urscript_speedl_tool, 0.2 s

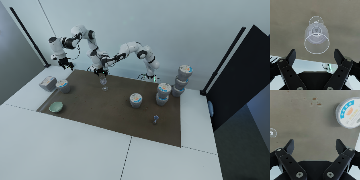R -716 814 1047, 0 100 5, -98 -1 22, 88. L -390 952 1101, 2 98 18, -100 1 7, 88. Camera 1171, 0 74 68, 100 0 0

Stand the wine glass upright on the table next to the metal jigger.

speedl(in_tool([0.000, 0.000, 0.000, 0.00, 0.00, 0.00]), a=5) # right
rq_move(0) # right
speedl(in_tool([0.000, 0.002, 0.001, 0.00, 0.00, 0.00]), a=5) # left
rq_move(0) # left
